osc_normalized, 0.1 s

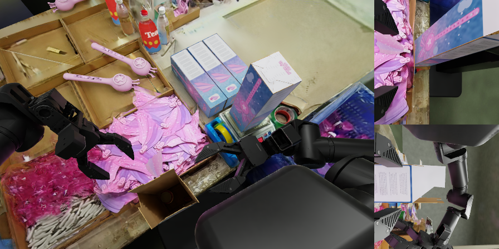R 182 -6 297, 3 99 13, 100 -3 0, 72. L 321 188 215, -55 -25 -79, -17 97 -19, 85. Camera 156 53 780, 32 -17 -93, -46 -89 0

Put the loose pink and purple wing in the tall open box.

[-0.002, -0.002, -0.040, -0.013, 0.003, 0.002, -1.00, 0.006, -0.052, -0.048, 0.037, -0.047, -0.088, -0.59]
